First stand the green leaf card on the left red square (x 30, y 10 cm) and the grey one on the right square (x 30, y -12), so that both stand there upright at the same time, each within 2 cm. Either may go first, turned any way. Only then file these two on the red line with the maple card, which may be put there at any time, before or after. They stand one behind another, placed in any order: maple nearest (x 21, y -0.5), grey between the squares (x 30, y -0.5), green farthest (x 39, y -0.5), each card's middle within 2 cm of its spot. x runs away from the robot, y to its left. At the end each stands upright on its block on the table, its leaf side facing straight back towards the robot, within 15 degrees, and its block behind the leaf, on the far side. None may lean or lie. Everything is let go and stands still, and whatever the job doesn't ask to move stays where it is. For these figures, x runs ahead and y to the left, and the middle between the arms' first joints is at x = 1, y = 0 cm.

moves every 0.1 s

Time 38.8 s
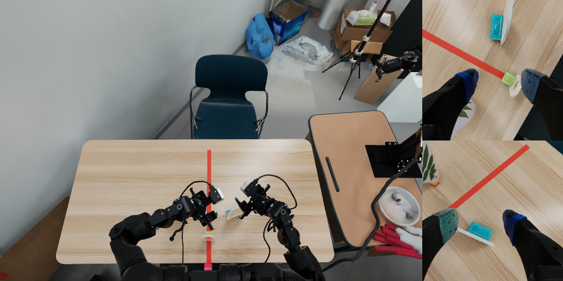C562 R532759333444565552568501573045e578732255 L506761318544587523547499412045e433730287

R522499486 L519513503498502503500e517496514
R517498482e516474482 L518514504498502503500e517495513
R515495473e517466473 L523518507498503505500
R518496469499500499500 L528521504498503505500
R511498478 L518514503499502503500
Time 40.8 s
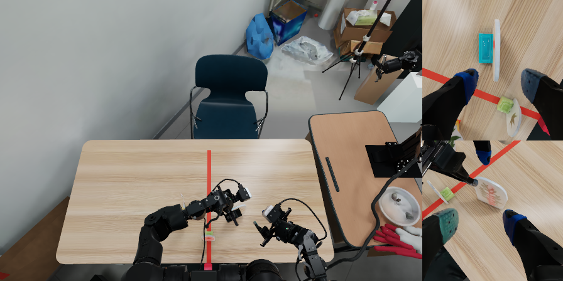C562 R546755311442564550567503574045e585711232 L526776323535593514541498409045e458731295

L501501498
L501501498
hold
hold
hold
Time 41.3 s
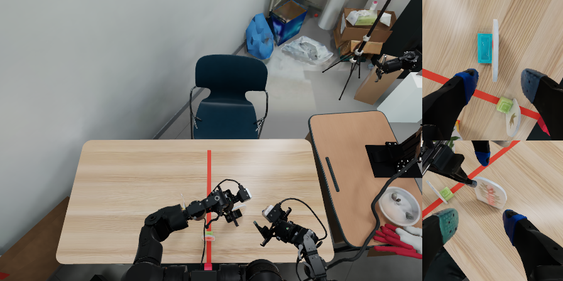C562 R546755311442565550567503574045e585710232 L526777322535593513541498409045e458731295

hold
L503509501500501501500
L506518502499501502500
L505524502498500503500
L504523503499499503500
L502516502e510508492
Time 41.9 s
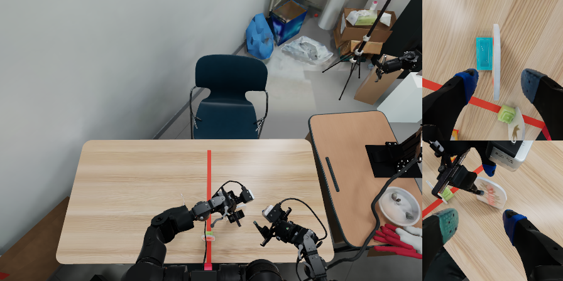C562 R546755311442565550567503574045e585710232 L529785324532594513539499408045e463732294

L501512501e509508491
L503511500
L501508501
L500503501499499501460
L499500501499500501460
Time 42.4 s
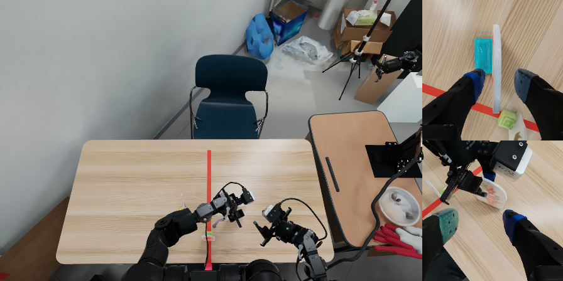C562 R546755311442565550567503574045e585710232 L530789323532594512540498408021e466734292

L500499501500500500469
L499499501500500500488
L499499501500499500495
L499499501500499500495
L500500501500500500495
L500496501
L500493500
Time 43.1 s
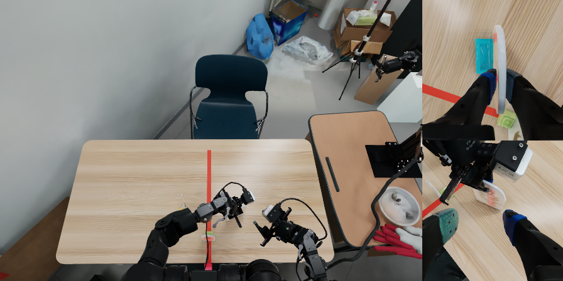C562 R546755311442565550567503574045e585710232 L530788323531594511539498408005e466734292

L500487501
L500483502
L500488503
L500495502
hold
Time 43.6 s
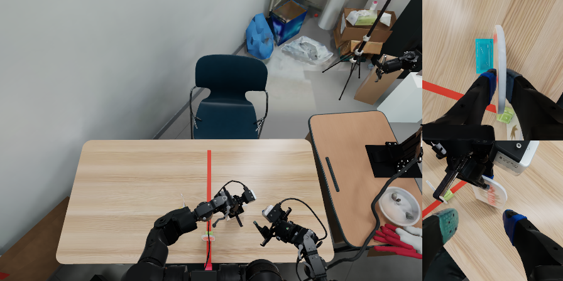C562 R546755311442565550567503574045e585710232 L530784323532594511539498408005e464733293

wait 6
L488499500500505500495
L476498500500510500495
L465498502500512500495
L464496501500514499495
L468496501501513500495
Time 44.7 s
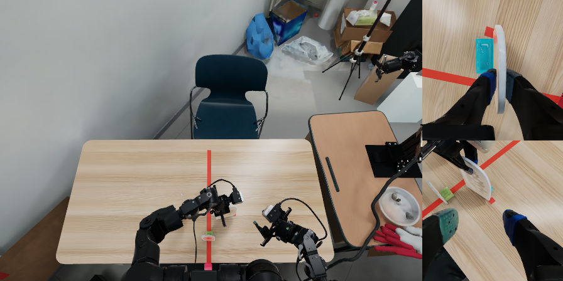C562 R546755311442565550567503574045e585710232 L516783323533594505522497403005e453733293

L469498501501512500495
L468499499500514499495
L469500501500512500495
L475504501501509500495
L480508500501509499495
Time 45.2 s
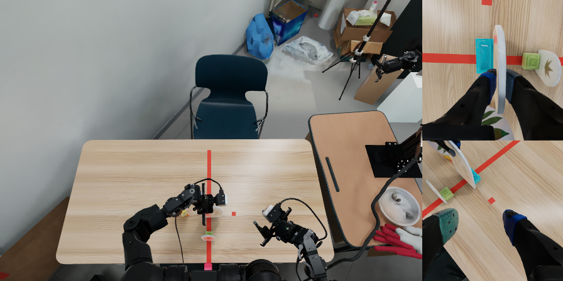C562 R546755311442565550567503574045e585710232 L502784322534594499502498400005e442731291

L487512499500505499495
L494514499
L499512497
L499510497
L500506498499501501540
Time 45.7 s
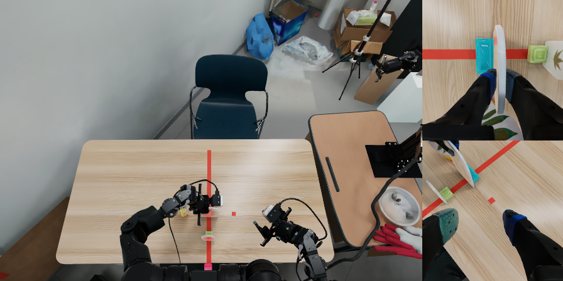C562 R546755311442565550567503574045e585710232 L498788323534594499500498400010e440731290

L501504498499501501540
L502502498500501500531
L501502498500500500511
L501502498
L501502498
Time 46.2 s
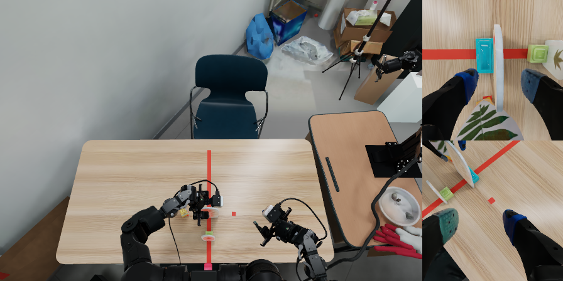C562 R546755311442565550567503574045e585710232 L499788323534594498500498400045e440731290

L501501498
hold
L499492499500500499500
L496483500500501498500
L492471502500500497500
L488463506501499497500
L493474506
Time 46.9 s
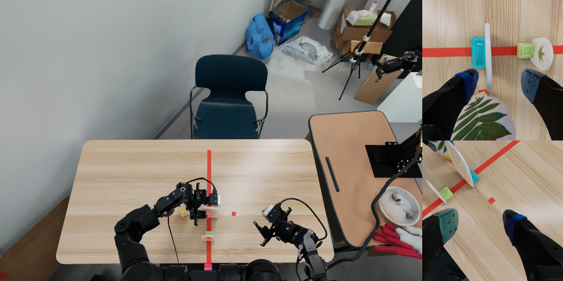C562 R546755311442565550567503574045e585710232 L497779321538592496499496400045e436728290

L497490505
L498498502
L498499501
L498499501
L498499502
hold
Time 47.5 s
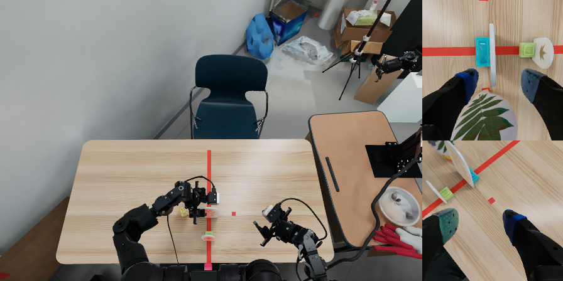C562 R546755311442565550567503574045e585710232 L496777322538592497499497400045e434727290

hold
hold
L497494500500495500514
L495488499500491500514
L494481499501487499508
L493476499501484497500
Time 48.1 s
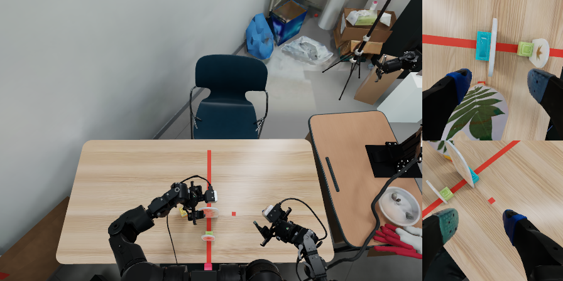C562 R546755311442565550567503574045e585710232 L494772322538592502514497401059e431726288

L492474498501483497500e482488495
L491475497500483498500e483487496
L491476498501483498500
L492478498501483498500
L492481498501483498500
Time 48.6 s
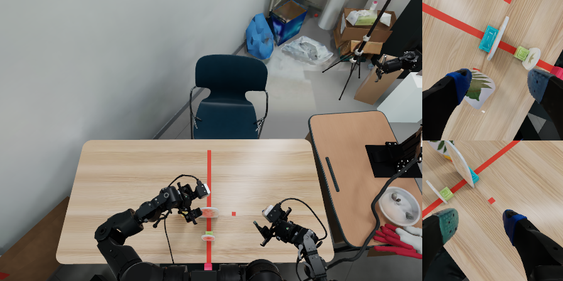C562 R546755311442565550567503574045e585710232 L489761321538591515545496411059e423722285

L492484497501483498500
L491488497501482498500
L491491496501482498500e489492493
L491496496501483498500e489492493
L491497497501483499500
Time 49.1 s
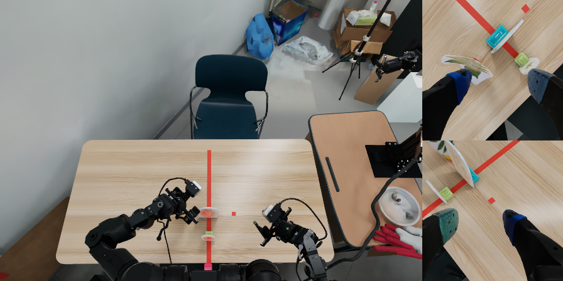C562 R546755311442565550567503574045e585710232 L484756320533590529571496430059e419719281

L491500497501483499500
L491503497502483498500
L490507496501482498500
L491510495501483499500
L492511495501484499500
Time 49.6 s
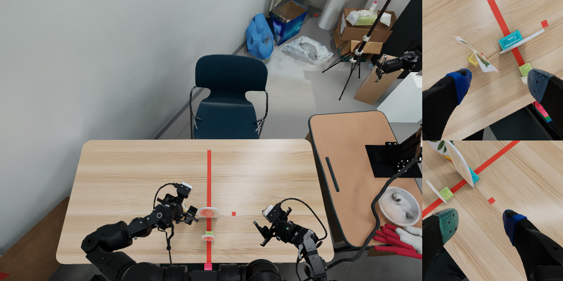C562 R546755311442565550567503574045e585710232 L479758320524588542590497456059e417721277

L494511494500487499500
L495509496500490499500
L500505496499494498500
L500505496499494498500
L499504498500493498500
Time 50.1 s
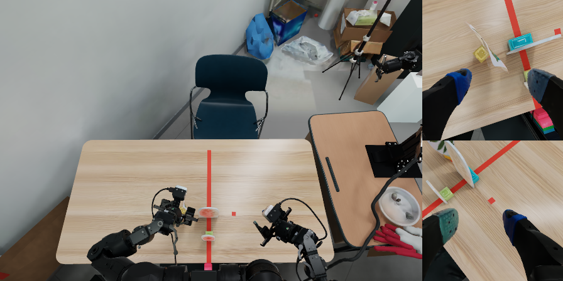C562 R546755311442565550567503574045e585710232 L475762319516587546596498471059e419729271

L499507496499492498500
L498506496500491498500
L500505496499494498500
L502503497
L502500499
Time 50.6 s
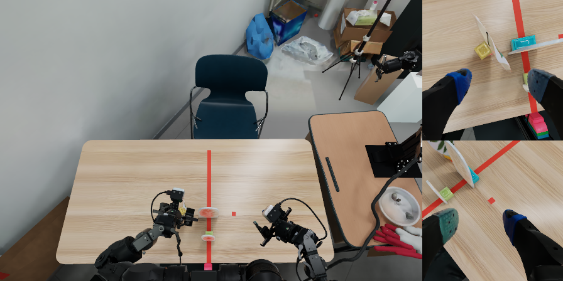C562 R546755311442565550567503574045e585710232 L474764318513587548598496480059e423736266

L502500499
L502501499
L502501499
hold
hold
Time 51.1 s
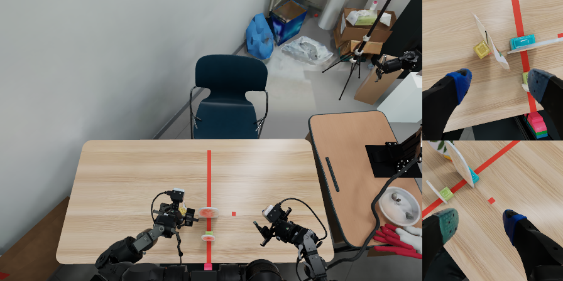C562 R546755311442565550567503574045e585710232 L475764318513587547598496480059e424737266

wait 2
L502512506
L503524512
L503533513500500500500
L503533510e516516487
L502528506e517516488
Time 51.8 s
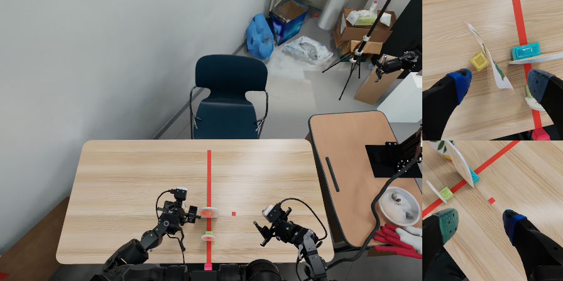C562 R546755311442565550567503574045e585710232 L476775323514586549598495480059e429741263

L501522506
L500517507
L500513505
L500507502499500500460e507505496
L500503500499501500460e506504496
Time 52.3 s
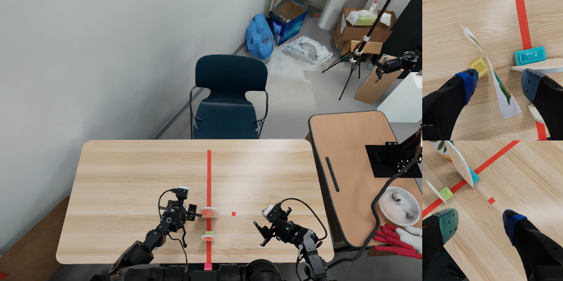C562 R546755311442565550567503574045e585710232 L477780326514586549598495481036e433744261

L500502499500500500460
L499502499500500501474
L500502499499500500488
hold
hold
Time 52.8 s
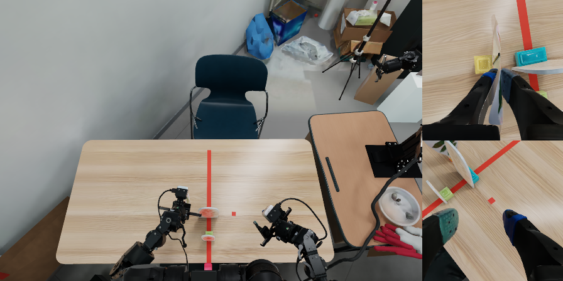C562 R546755311442565550567503574045e585710232 L476780326514586549598495481002e433745260

hold
L500497499
L500494499
L500488499
L500482502
